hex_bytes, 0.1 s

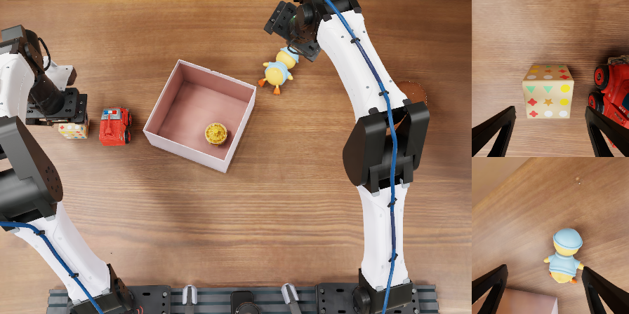R 124 753 524, -12 91 41, 85 31 -43, 77. L -361 817 350, 0 100 -2, 100 0 3, 74. Camera 884, 1 95 31, 100 -1 0

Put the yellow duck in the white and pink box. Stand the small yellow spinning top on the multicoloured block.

8048038038008008002F38038457798058307A0389
